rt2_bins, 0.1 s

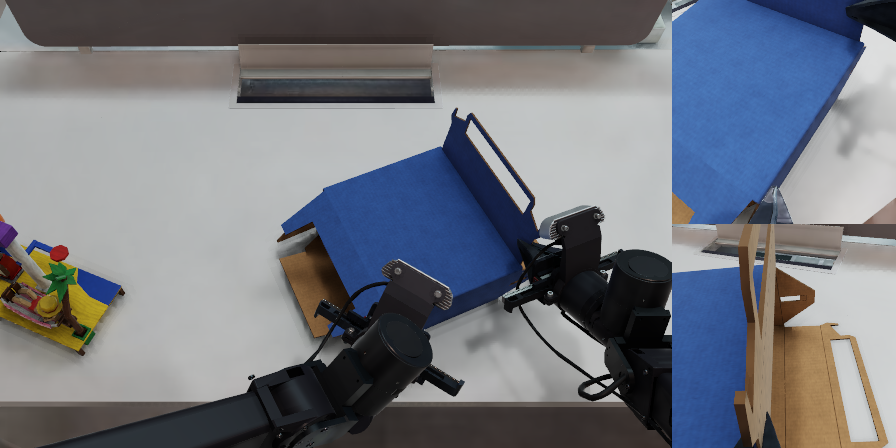R 410 -230 157, 83 41 -39, 41 -91 -9, 2. L 296 -68 191, 72 -40 -57, -53 -85 -6, 0. Camera -3 10 867, 53 1 -85, 1 -100 -1

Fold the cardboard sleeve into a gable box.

0 128 128 128 128 128 128 255 136 134 128 130 131 115 255
